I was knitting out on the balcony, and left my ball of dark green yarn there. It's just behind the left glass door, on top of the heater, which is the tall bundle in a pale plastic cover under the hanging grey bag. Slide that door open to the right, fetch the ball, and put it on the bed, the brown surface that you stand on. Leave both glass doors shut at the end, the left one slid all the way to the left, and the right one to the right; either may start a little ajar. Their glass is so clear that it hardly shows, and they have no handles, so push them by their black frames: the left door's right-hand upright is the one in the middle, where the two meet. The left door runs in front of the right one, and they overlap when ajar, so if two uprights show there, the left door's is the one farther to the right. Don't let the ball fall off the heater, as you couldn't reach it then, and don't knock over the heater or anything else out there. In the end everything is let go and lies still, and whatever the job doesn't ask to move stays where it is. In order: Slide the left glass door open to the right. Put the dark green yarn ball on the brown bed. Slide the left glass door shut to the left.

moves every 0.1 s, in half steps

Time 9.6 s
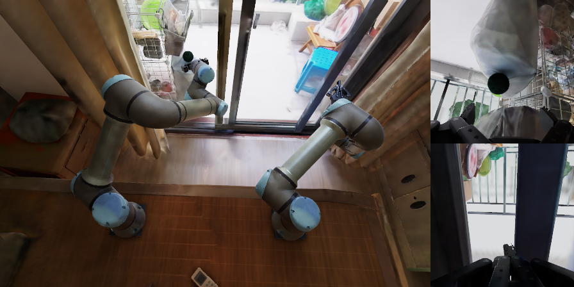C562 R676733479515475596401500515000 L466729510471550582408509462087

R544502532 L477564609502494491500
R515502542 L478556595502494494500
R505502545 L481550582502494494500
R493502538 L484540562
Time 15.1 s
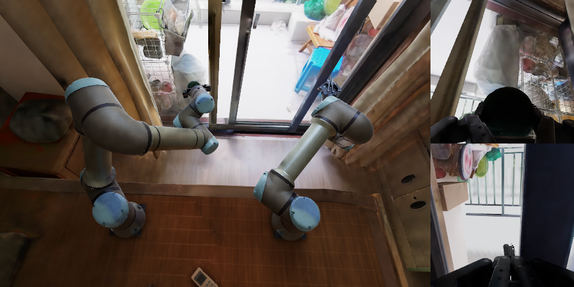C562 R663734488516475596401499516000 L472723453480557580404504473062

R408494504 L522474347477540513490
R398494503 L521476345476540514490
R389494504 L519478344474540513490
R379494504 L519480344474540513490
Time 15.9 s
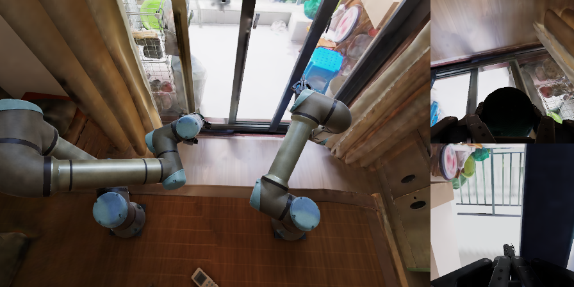C562 R626734489516475596401499516000 L479717400503578563403487521062

R374494502 L517494343477540513490
R374494502 L515498343476540514490
R374494502 L515500343474540513490
R372494501 L515506343476540514490
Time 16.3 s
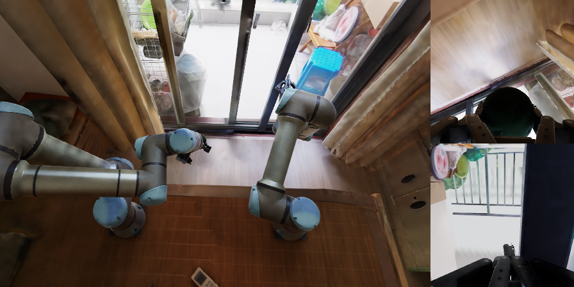C562 R604734490516475596401500516000 L482717371510587549413483547062

R374494502 L516508342476540514490
R375494500 L515516343476540514490
R374496502 L515518343474538513490
R374496502 L515528346474538513490
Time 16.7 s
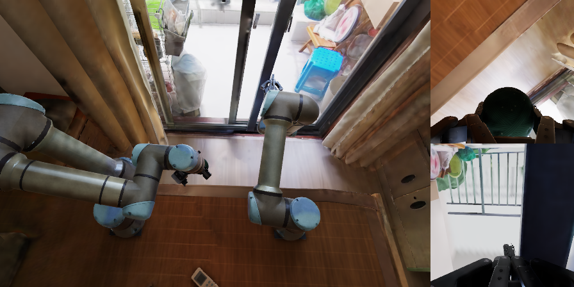C562 R580734490516475596401500516000 L485720339512595529432486572062

R374498502 L512536346476540514490
R376498501 L512552353476540514490
R382498501 L511564358476540514490
R398498500 L510588378476538514490
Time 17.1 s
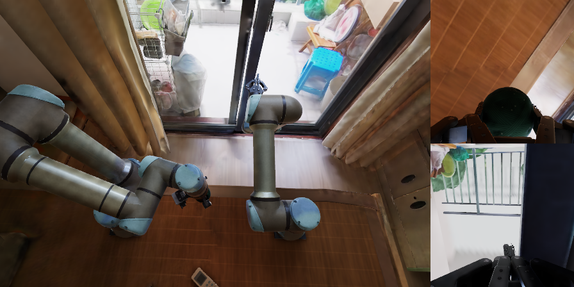C562 R559734490515475596401500516000 L487730312508599512453493588062

R409500502 L507604391476540514490
R428500501 L503608431483528509490
R439500500 L502600456491516505490
R457500499 L501578483
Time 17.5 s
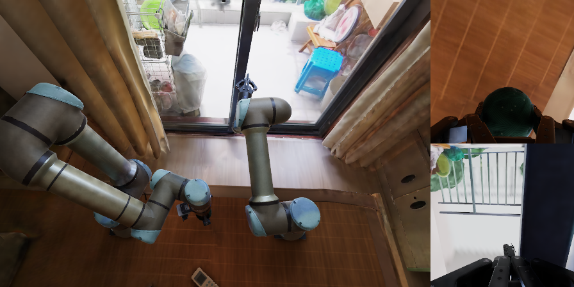C562 R547734490515475596401500515000 L488747301504600501467500595062

R469500501 L500560490
R482500501 L500536497
R487500500 L500528500
R493500499 L501516498
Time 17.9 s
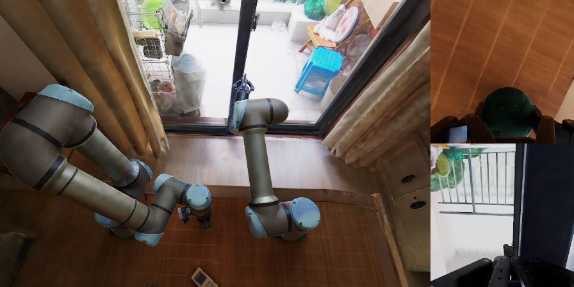C562 R543734490516475595401500516000 L488756299503600501468500595062

R493500499 L501514498
R493500499 L500506500
R493500499
R493500499
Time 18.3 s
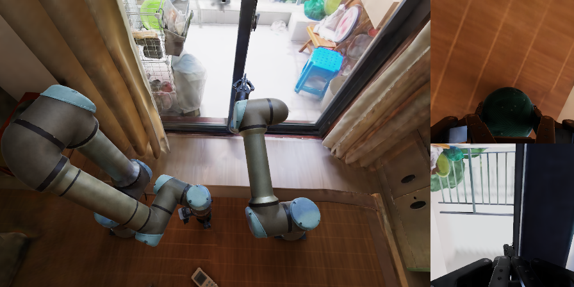C562 R543734490516475595401500516000 L488757299503600501468500595062

R493500499
R493500499
R493500499
R493500499
R493500499
R492500501 L501506498
R490500500 L501510498
R490500500 L500514500
R490500500 L500512500
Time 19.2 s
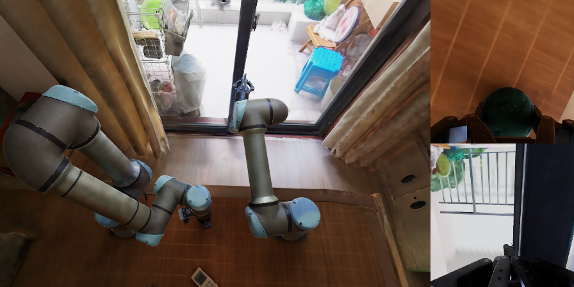C562 R543734490516475595401500516000 L488759299503600501468500595062

R497500500 L500508500500500500514
R503500500 L500504500500500500510
R508500496 L499500502500500500522
R512498494 L499500502500500500517
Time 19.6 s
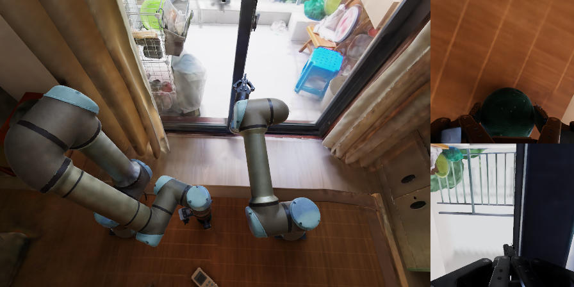C562 R543734490515475596401500515000 L488759299503600501468500595072

R513494477 L500488500500500500514
R509494463 L498478499
R504494440503500500540 L501446498
R502494427503500500540 L500424500
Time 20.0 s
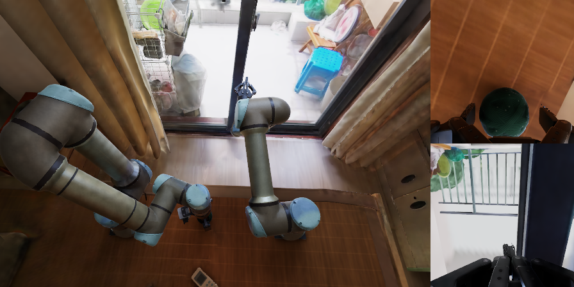C562 R545734482515475596401500515008 L487754299503600501468500595086

R499494418500500500540 L503400500
R499494418500500500540 L500394500
R499494433500500500540 L501404498
R501494447503500500540 L501418498
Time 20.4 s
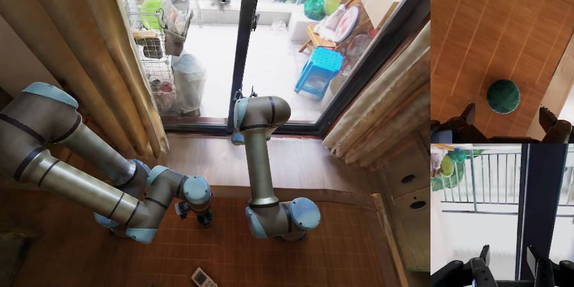C562 R545734469515475596401500515061 L488736299503600501468500595086

R499494469502500501534 L503446500
R500494477502500501520 L503460500
R500494490500500500507 L500482500
R501494496 L500490500
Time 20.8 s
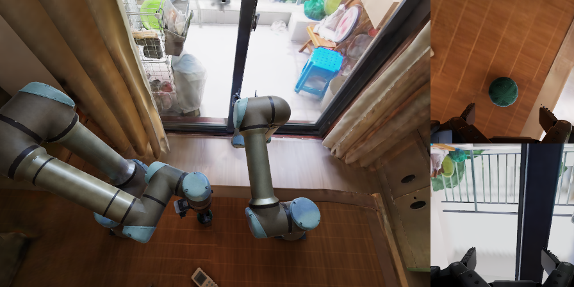C562 R545734465515475596401500515088 L488730299503600501468500595086

R500494500
R500496500
R500496500
R500496500
R500496500
hold
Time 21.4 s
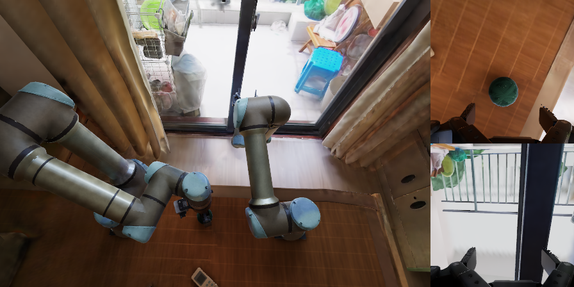C562 R545734465515474596401500515088 L488730299503600501468500595086

hold
hold
hold
hold
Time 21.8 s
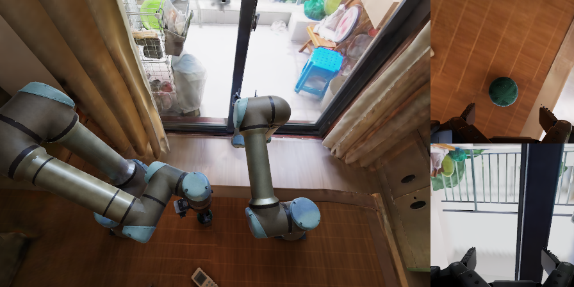C562 R545734465515474596401500515088 L488730299503600501468500595086

hold
hold
hold
hold
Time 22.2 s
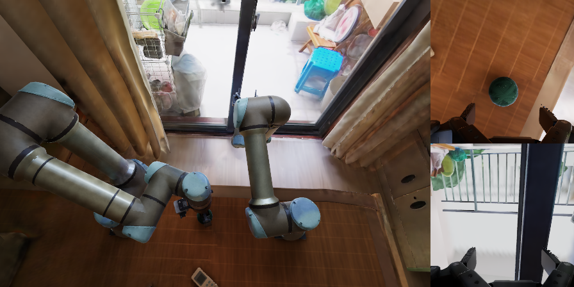C562 R545734465515474596401500515088 L488729299503600501468500595086

hold
hold
hold
hold
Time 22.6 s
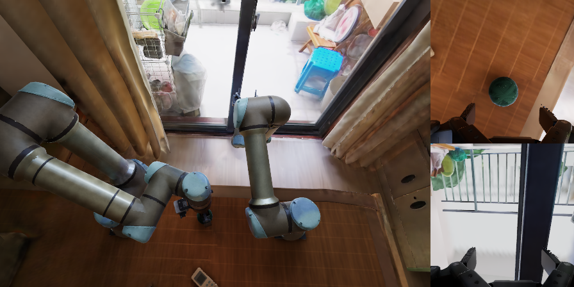C562 R545734465515474596401500515088 L488729299503600501468500595086

done
